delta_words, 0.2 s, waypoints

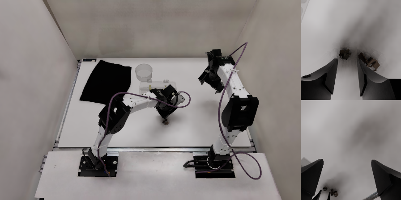R 339 788 571, 29 91 29, 71 -1 -70, 86. L 77 925 468, 32 93 21, 53 1 -85, 37. Camera 954, -1 85 52, 100 1 0

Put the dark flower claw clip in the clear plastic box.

R right 0 close 1 L right 4 down 25 away 3 tipaway 0 open 1
